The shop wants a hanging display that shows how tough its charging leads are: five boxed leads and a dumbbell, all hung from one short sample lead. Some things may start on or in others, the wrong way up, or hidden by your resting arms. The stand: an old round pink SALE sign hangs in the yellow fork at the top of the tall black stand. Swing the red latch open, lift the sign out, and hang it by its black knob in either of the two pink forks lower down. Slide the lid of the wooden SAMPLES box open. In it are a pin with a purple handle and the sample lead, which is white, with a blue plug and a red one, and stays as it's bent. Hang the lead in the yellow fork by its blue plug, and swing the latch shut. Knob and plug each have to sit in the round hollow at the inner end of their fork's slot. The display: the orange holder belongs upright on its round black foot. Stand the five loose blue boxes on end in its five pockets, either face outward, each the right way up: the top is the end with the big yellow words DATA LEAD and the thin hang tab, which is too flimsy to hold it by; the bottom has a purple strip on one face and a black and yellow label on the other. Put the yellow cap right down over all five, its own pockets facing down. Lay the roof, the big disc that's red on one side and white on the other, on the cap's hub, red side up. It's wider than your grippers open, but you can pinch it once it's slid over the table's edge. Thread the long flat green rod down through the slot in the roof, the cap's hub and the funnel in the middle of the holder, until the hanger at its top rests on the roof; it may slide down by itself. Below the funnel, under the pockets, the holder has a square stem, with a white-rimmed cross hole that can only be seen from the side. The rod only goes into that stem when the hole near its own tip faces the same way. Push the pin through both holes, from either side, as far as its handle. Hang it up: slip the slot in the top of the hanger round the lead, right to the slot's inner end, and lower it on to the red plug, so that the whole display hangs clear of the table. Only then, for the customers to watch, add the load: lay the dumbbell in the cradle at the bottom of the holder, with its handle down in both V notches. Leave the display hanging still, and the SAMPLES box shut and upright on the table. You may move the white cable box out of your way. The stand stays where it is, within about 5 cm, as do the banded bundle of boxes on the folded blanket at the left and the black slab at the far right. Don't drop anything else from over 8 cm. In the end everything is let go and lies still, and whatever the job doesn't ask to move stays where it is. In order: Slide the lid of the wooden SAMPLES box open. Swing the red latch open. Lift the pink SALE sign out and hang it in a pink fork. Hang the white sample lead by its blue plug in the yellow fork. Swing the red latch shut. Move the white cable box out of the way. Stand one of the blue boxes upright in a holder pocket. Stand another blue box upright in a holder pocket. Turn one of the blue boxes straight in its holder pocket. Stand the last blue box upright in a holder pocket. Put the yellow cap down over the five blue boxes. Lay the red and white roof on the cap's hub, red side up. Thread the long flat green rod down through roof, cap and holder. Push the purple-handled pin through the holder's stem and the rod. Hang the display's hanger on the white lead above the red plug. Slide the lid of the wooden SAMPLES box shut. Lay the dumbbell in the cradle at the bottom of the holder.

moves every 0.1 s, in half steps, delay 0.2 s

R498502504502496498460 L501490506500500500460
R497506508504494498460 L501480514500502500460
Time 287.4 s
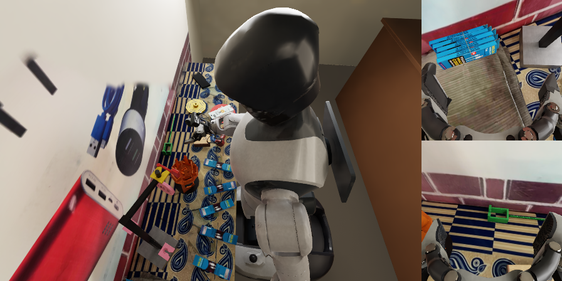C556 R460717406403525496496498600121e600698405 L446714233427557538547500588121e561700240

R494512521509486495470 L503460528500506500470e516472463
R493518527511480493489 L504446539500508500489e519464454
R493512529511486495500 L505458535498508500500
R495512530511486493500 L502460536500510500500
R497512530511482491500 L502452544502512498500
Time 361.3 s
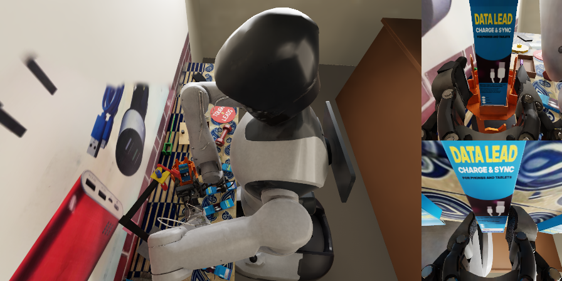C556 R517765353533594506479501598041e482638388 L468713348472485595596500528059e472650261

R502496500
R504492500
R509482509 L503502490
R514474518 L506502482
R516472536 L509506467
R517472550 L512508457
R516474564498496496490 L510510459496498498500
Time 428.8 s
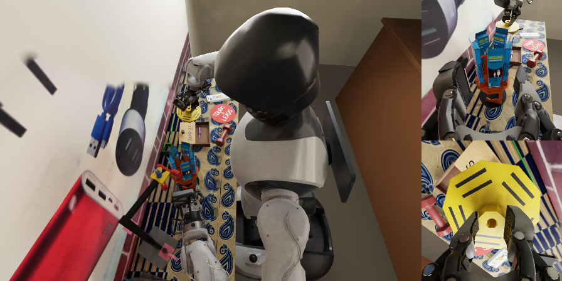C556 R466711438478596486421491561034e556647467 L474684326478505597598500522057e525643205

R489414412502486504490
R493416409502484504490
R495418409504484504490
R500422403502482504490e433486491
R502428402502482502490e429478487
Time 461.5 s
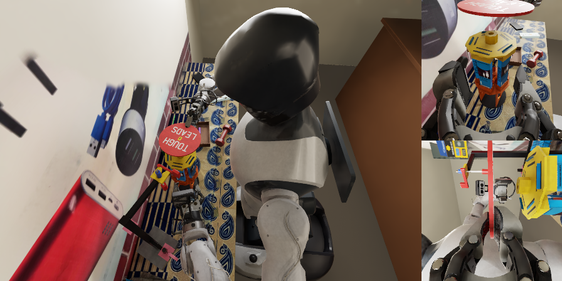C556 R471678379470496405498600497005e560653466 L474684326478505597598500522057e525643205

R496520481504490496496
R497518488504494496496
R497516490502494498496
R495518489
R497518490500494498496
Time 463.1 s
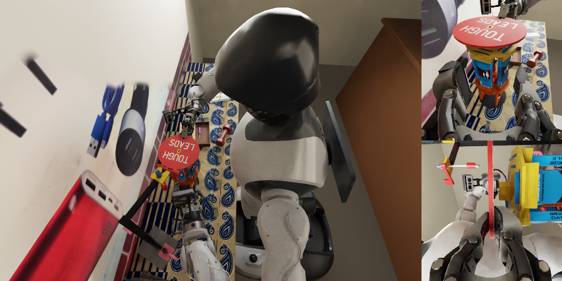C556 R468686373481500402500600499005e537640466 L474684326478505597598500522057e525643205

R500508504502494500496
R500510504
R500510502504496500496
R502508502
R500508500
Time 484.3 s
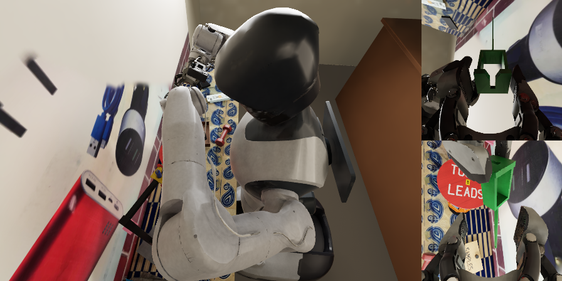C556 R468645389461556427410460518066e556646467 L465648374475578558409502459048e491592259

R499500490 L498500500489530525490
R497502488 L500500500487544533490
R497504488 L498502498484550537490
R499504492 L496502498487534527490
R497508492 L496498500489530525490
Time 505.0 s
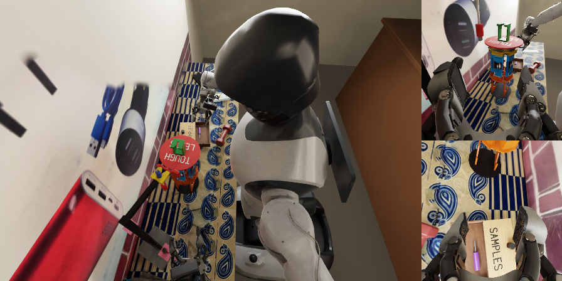C556 R481722422474555421406467508064e565646467 L477671280472485595596500528068e559638205

R503536530508500497500
R502546542513498495500
R503556553517500494500
R501534530511500495500
R501534532509500493500
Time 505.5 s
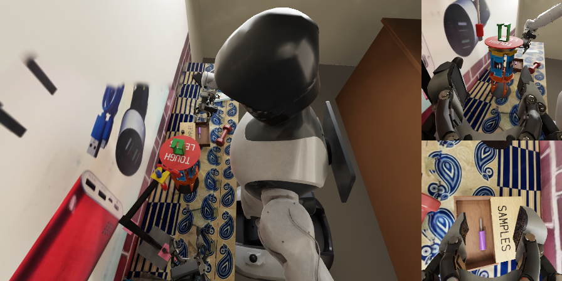C556 R482734433476565428405469503064e561648467 L477671280472485595596500528068e559638205

R497542546513498491500
R497548552515500489500
R495532534511500493500
R497526528509498495500
R497526528509498495500
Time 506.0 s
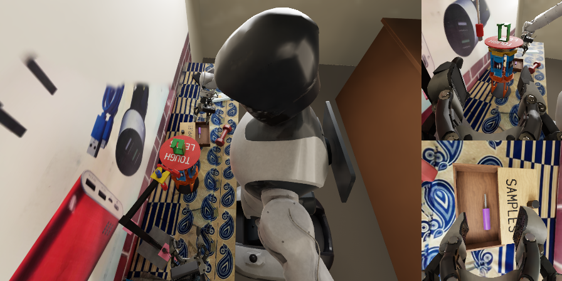C556 R481743442481573435403475500064e556650467 L477671280472485595596500528068e559638205

R497526526509500495500
R498520520507500495500
R500516516507500495500
R501512512504500496500
R501508508
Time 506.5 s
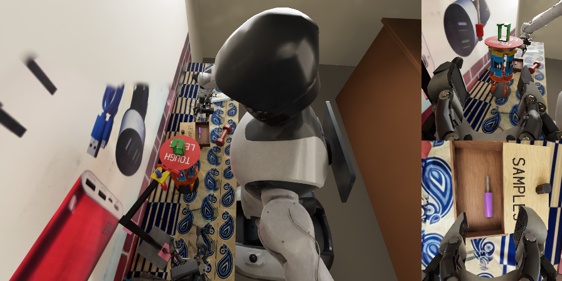C556 R481748448484578440402479498064e552651467 L477671280472485595596500528068e559638205

R501508508502500498500
R499508510504500498500
R499510510504498496500
R499510510
R499506506
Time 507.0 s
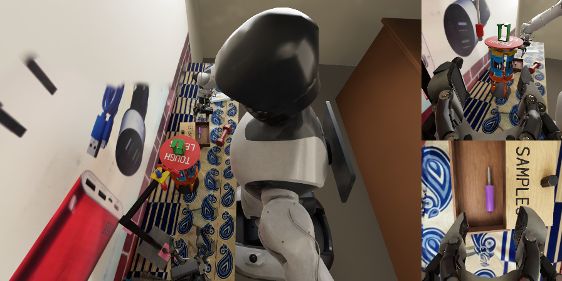C556 R481750451486581442402481497064e550652467 L477671280472485595596500528068e559638205

hold
hold
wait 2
R500502498502500500495
R500504498502500500495
R501508494500500500490
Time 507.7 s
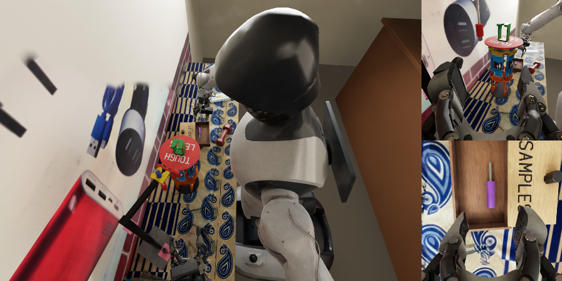C556 R481752452487581443402481496063e549653467 L477671280472485595596500528068e559638205

R501514492500500500490
R499524488500498500490
R497530488498498500490
R499522492498500498490
R499518492500500498490
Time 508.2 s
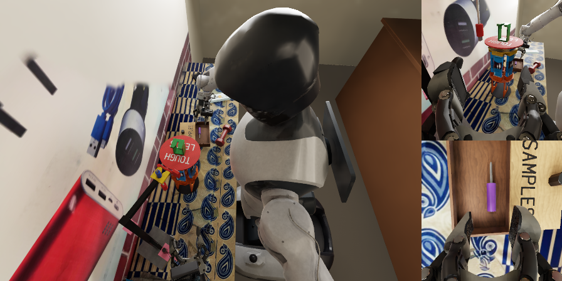C556 R480756450487581443402481495047e547654467 L477671280472485595596500528068e559638205

R497516492500500500490
R497518490500500500490
R499514494500500500490
R499512494500500500491
R498512496500500500494
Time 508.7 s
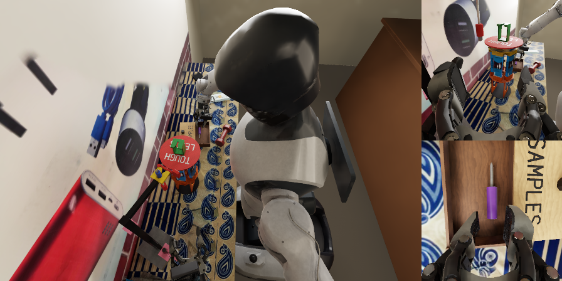C556 R480760448487581443402481495030e544656466 L477671280472485595596500528068e559638205

R499514494
R498510496
R498508496
R498504498
hold
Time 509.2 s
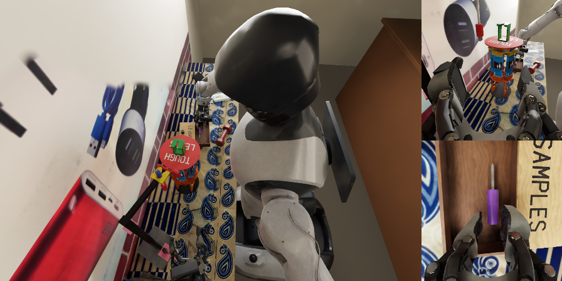C556 R480762447488581443402481495024e543657466 L477671280472485595596500528068e559638205

hold
hold
R498500500500502500476
R498500500500500500476
R500500500500500500487
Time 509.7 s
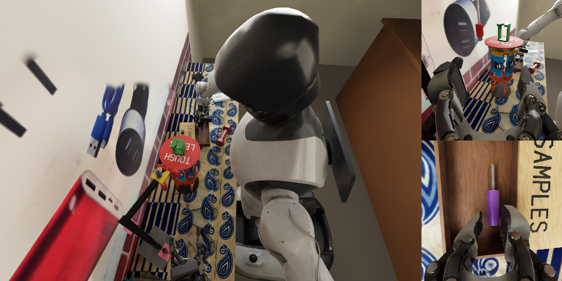C556 R479763447487581443402481496014e543657466 L477671280472485595596500528068e559638205

R500500500500500500487
R500500500500500500487
R502496502
R502494502
R501486506
R501480506
R501470510
R499462512
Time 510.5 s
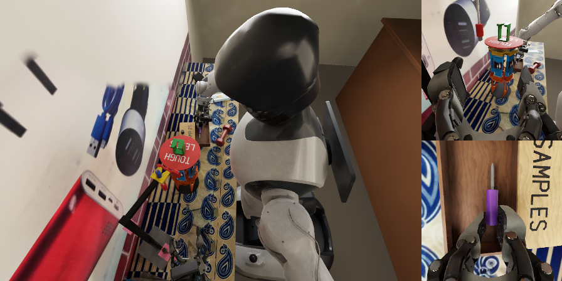C556 R480761448488581443402482495014e544656466 L477671280472485595596500528068e559638205

R497458512
R497460510
R499470508
R499478506
R500488504
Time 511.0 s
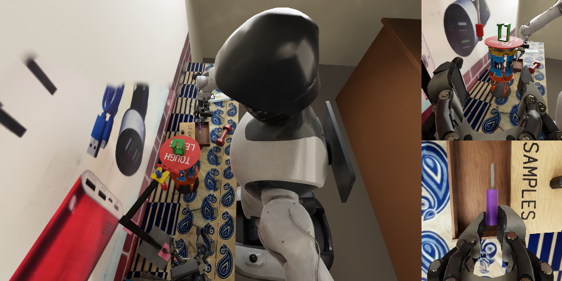C556 R480753450488581443402482495014e548653467 L477671280472485595596500528068e559638205

R498494502
R498496502
R498496502
hold
hold
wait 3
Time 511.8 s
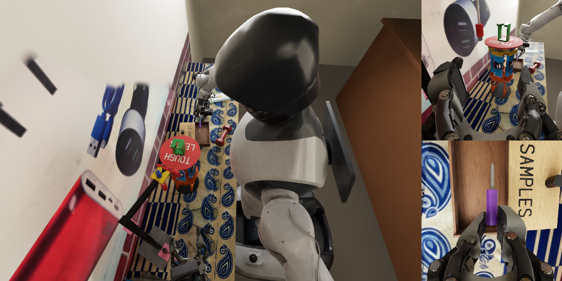C556 R480752450487581443402481495014e549652467 L477671280472485595596500528068e559638205

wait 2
R503498488498504500490
R506496479496506502490
R515488455490514503490
R522484438488522503490
R520490458492514501490
R526488458490516497490
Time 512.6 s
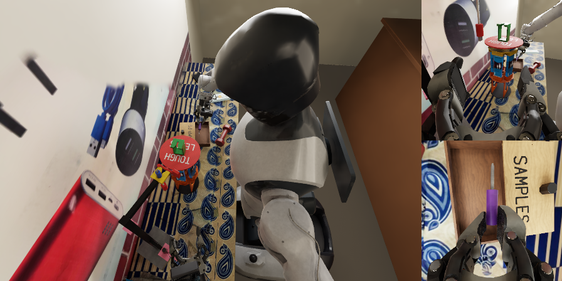C556 R481749443479578440402479507014e554651467 L477671280472485595596500528068e559638205

R526482446486526495490
R527488456488518495490
R526488462489518493490
R525482456487528489490
R530480441481530488490
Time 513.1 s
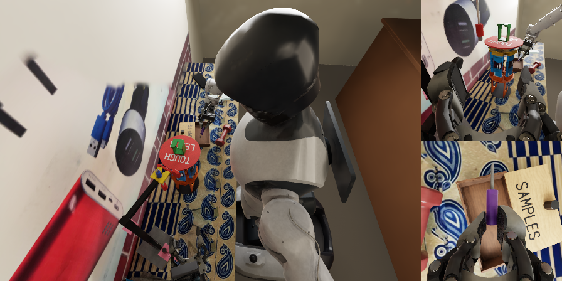C556 R486746433471573438405484525014e563647467 L477671280472485595596500528068e559638205

R530482439479528488490
R526486438477526486490
R520488440475524485490
R516494445474522483490e492492501
R513498451472520481490e483496504
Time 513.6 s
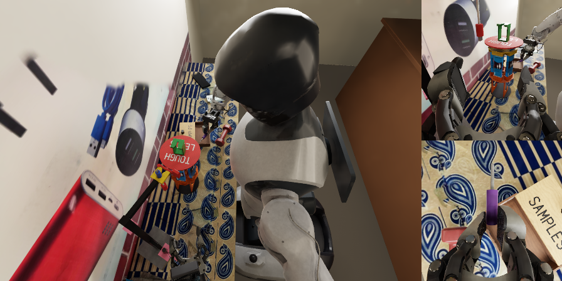C556 R490741418462564433413501550014e569644466 L477671280472485595596500528068e559638205

R511504455474518479490
R506506458474518479490
R506508458474518479490
R508510459474518477490
R508512461474518477490
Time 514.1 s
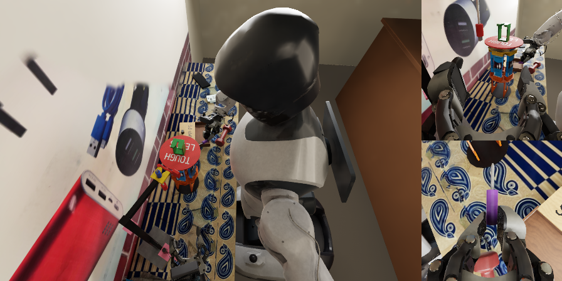C556 R491740408459553426426528561014e566645466 L477671280472485595596500528068e559638205

R508512459474518477490
R509516455474518477490
R511520451474518477490
R514522441472518479490
R515524435472518481490
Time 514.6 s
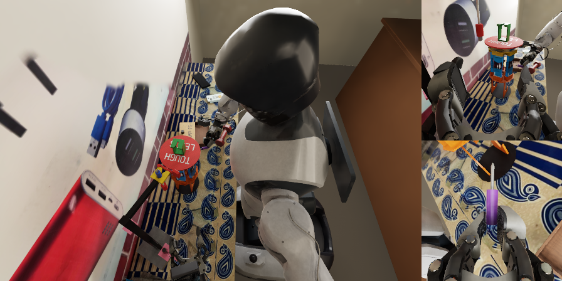C556 R492742398455544422445555563014e560649467 L477671280472485595596500528068e559638205

R517526427472516481490
R518524423470514483490
R515518447481508488490
R516514445481508488490
R512510437473514487490
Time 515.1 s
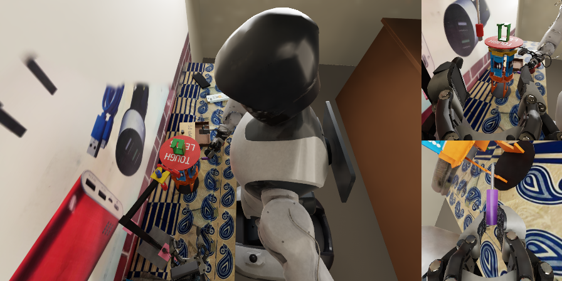C556 R494746383448532420462575555014e550659466 L477671280472485595596500528068e559638205

R518508423467514485490
R517508427466512482490e478564478
R513502435465512484490e484560476
R506498442467514485490
R503496448465512484490
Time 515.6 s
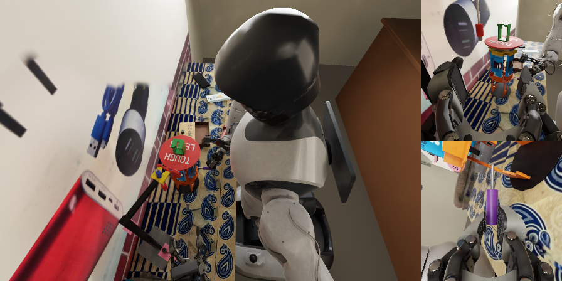C556 R495747369440517422477590537014e544670462 L477671280472485595596500528068e559638205

R499492452465512488490
R496494457467512489490
R496492457467512489490
R497496472479506492490
R494498477484504494490
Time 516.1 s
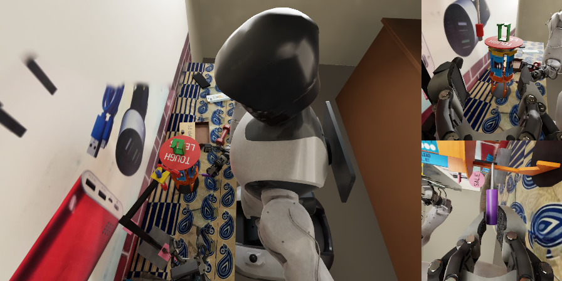C556 R493744359432501427490599510014e540682456 L477671280472485595596500528068e559638205

R485498484486506495490
R487498485488504495490
R489498491492502497490e507512493
R488500497e508508497
R486502501
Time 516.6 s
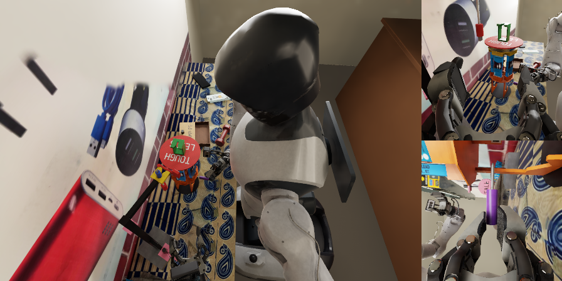C556 R491743355429496429494600499014e538686452 L477671280472485595596500528068e559638205

R488502499498500498490
R490500499
R490500499
R494500499
hold
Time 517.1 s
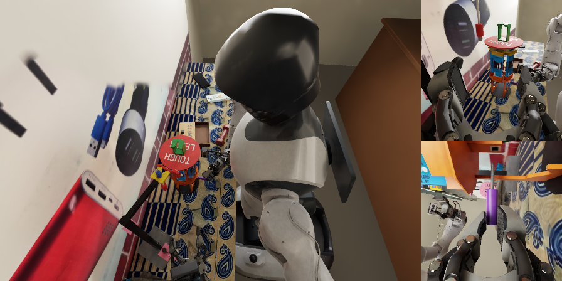C556 R488744355429495430495600498014e538687452 L477671280472485595596500528068e559638205

hold
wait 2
R496502500
R490502501498498498490
R485502505
R485502507500498498490
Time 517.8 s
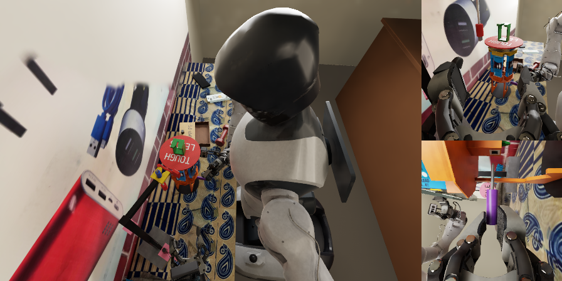C556 R487744355429495429496600498014e538687452 L477671280472485595596500528068e559638205

R487502505
R487502505
R489502505
R487502505e510502501
R488502503e512502501
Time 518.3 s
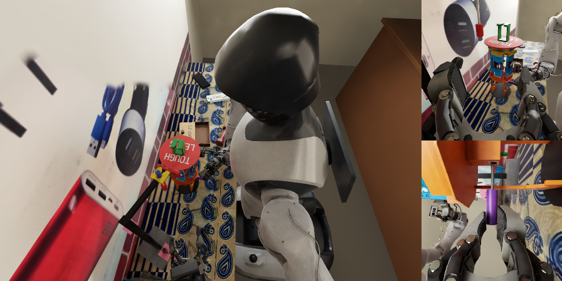C556 R483744356430496429497600497014e536686452 L477671280472485595596500528068e559638205

R485502507
R485502507
R485502505
R483500504
R481500504
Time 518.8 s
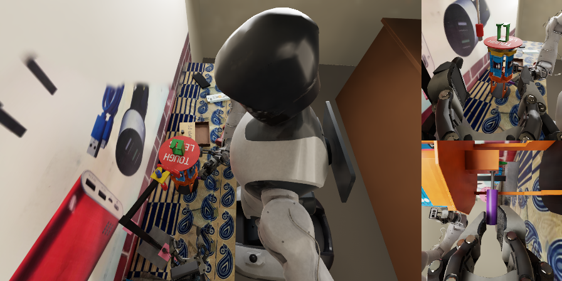C556 R480744357430496428497600497014e537686452 L477671280472485595596500528068e559638205

R481500504
R483500504e510504501
R489500505e514504501
R491502505
R489502505
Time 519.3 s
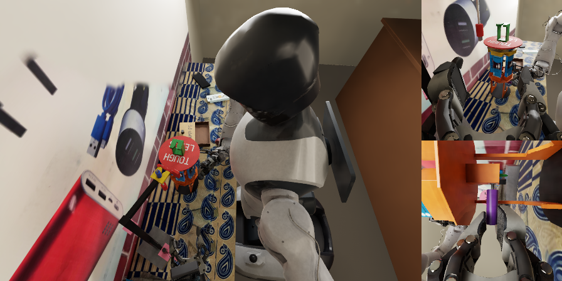C556 R477744357430496428497600497014e537686452 L477671280472485595596500528068e559638205

R491502505
R494500503
R498500504
R498502504
R498502504
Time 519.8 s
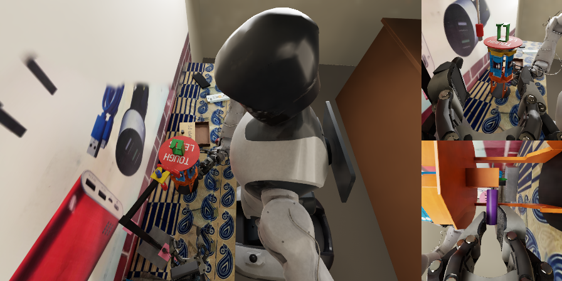C556 R476744358430496429497600497014e537686452 L477671280472485595596500528068e559638205

R498502504
R498502504
R498502504
hold
hold
hold
R498500502
hold
R496500500
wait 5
R500500500500500500514
R500500500500500500511
R500500502500500500509
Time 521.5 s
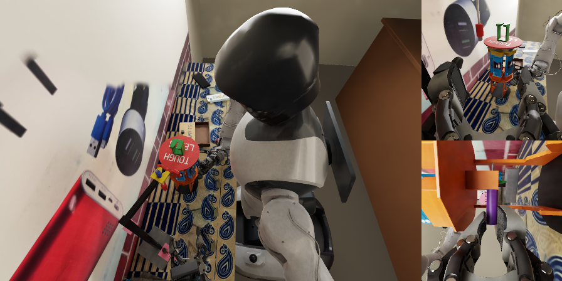C556 R475744358430496429497600497015e537686452 L477671280472485595596500528068e559638205

R502500502
R507502507
R511502511
R527502513e529498509
R539500510e537496512
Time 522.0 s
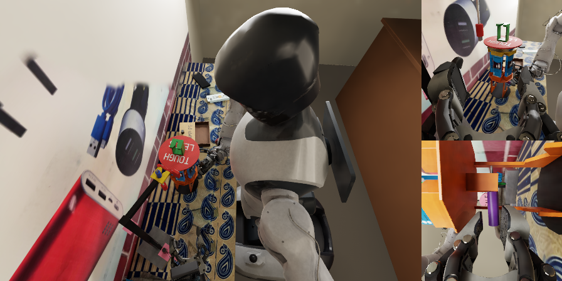C556 R475744359429496429497600497023e538686453 L477671280472485595596500528068e559638205

R552496505
R557490498
R549486497504498500500
R538486500506498503500
R525482511513498509500
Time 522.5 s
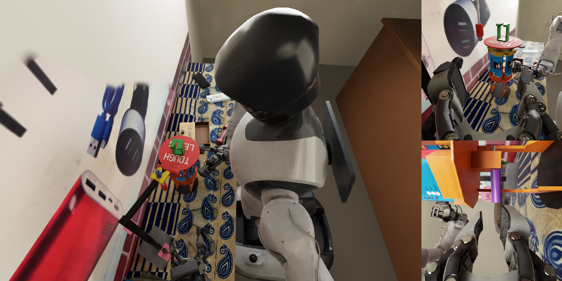C556 R485743360430497429496600499023e544684455 L477671280472485595596500528068e559638205

R520482516519496514500
R516476524524496519500
R517472528528496521500e530456525
R513464531526498523500e532452525
R508462535526498523500
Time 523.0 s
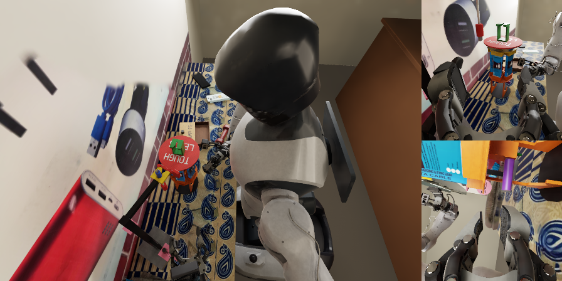C556 R490738364432500426482597517023e549677460 L477671280472485595596500528068e559638205

R504456541524498525500
R497448546523496527500
R493438552523494528500
R488430555521492528500
R486426555521488528500
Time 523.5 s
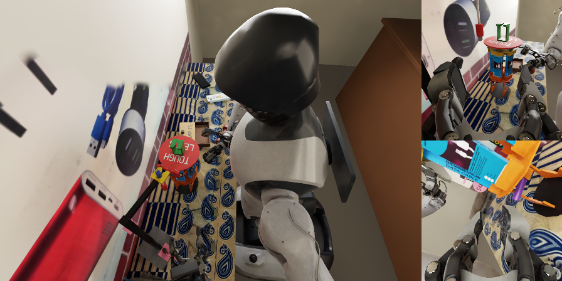C556 R490726374434501425460585535023e554663465 L477671280472485595596500528068e559638205

R485424551521486528500
R486420541519486530500
R487418531519486530500
R490416515517486530500
R493414505517484532500
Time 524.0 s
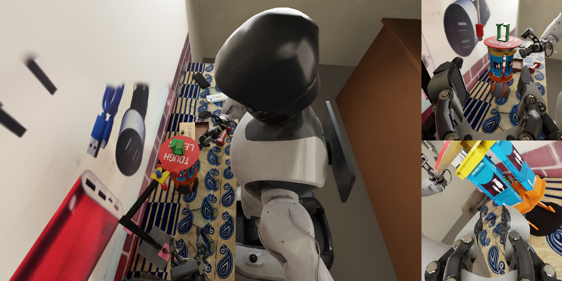C556 R486707385443498418437565542023e560646467 L477671280472485595596500528068e559638205

R495408493517484532500
R491404487517484530500
R484402478515482530500
R476404475515482532500e502474496
R463416470515482532500e488498503
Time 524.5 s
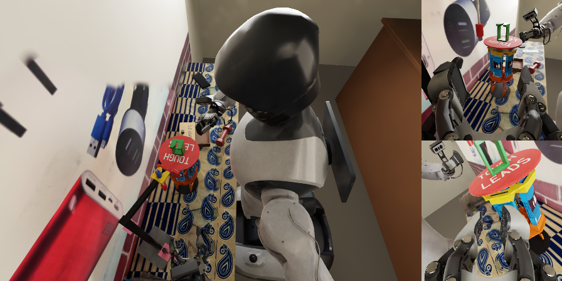C556 R483685384456497410417540539023e564636466 L477671280472485595596500528068e559638205

R457434467517482530500
R453462465513482527500
R457482465510484525500
R469496471506486519500
R478504476505488515500
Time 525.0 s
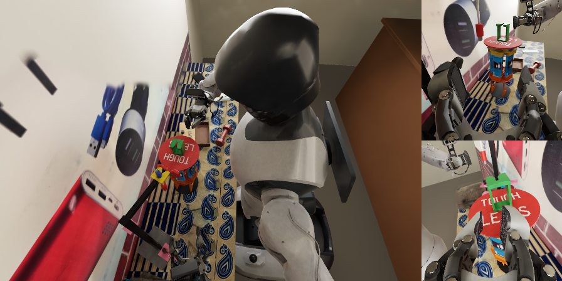C556 R472672377469500405406514530023e560641467 L477671280472485595596500528068e559638205

R484512480505490511500
R490514481503492508500
R491512485503492506500
R495512487504494504500
R495508489502496504500
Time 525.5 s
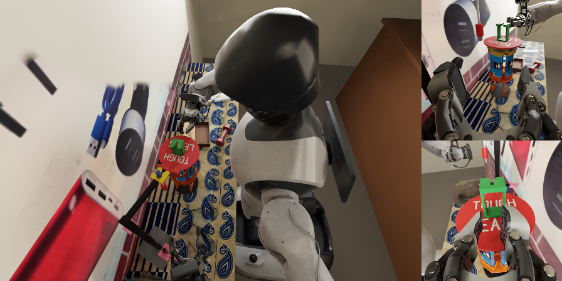C556 R468674373477501403403504523023e552653467 L477671280472485595596500528068e559638205

R497510490502494504500
R497512490502494504500
R495512489502496504500
R499506492
R502502496
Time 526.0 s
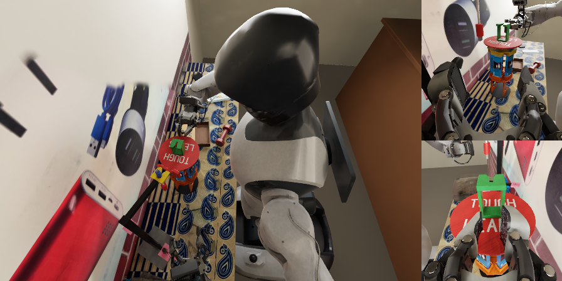C556 R466676371480502402402500520023e549657466 L477671280472485595596500528068e559638205

R504502498
R504502498
R504502498
R504504498
R502502498
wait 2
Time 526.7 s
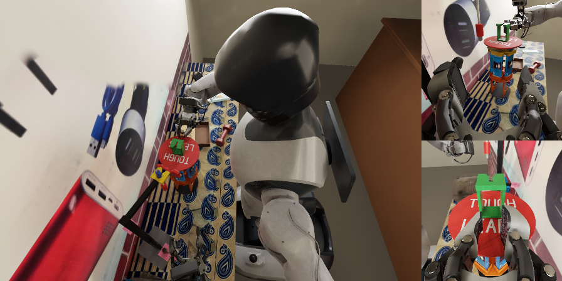C556 R466677370481502402402500519023e548658466 L477671280472485595596500528068e559638205

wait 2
R502502496500498498540
R500502496500498498540
R499500492500500500533
R497502488500500500514
R496504476500500500505
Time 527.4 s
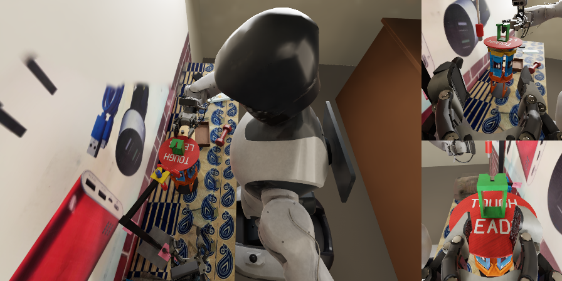C556 R466677370481503402402500519063e548659466 L477671280472485595596500528068e559638205

R495506467
R498504464
R497502468
R497502474
R498502482
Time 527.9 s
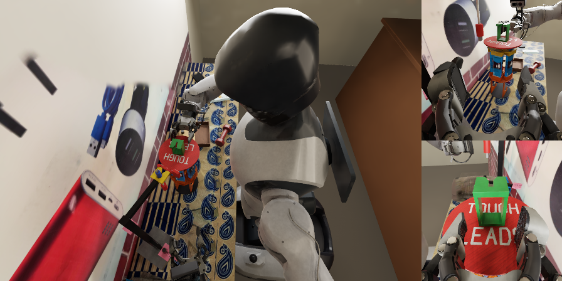C556 R465678363481503402402500519068e545662465 L477671280472485595596500528068e559638205

R500502484
R500502484
R500502484
R499502486
R499502488
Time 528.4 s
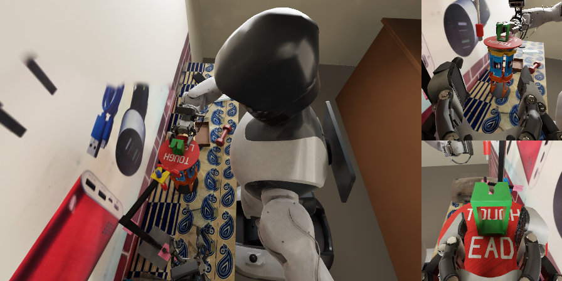C556 R464678359481503402402500519068e543665464 L477671280472485595596500528068e559638205

R499502490
R499502494
hold
hold
hold
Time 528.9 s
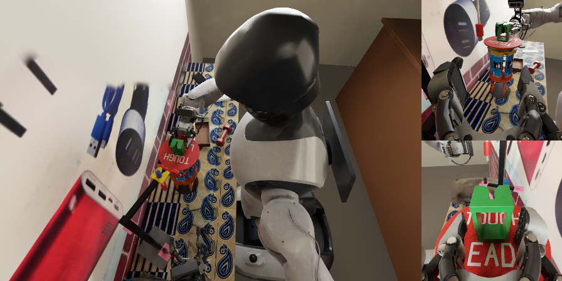C556 R464678357481502402402500519068e541666463 L477671280472485595596500528068e559638205

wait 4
R500500500500500500460
R500500500500500500460
R500500500500500500460
R500500500500500500460
R500500500500500500460
